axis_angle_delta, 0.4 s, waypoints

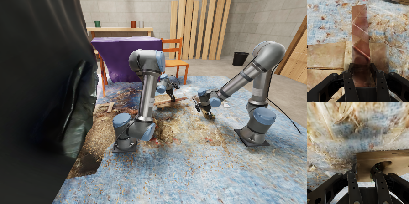R 288 -294 21, -6 -43 -90, 99 -14 0, 36. L 508 28 90, 12 -40 -91, -97 -22 -3, 42. Camera -596 306 780, 84 -5 -54, -6 -100 0

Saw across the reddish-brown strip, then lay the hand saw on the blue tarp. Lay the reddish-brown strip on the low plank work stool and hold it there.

right position: -0.1 -0.1 0.0; rotation: -0.99 0.14 -0.10 0.1; gripper: 4.9
left position: 0.0 0.0 0.0; rotation: -0.70 0.68 0.20 0.1; gripper: 5.8
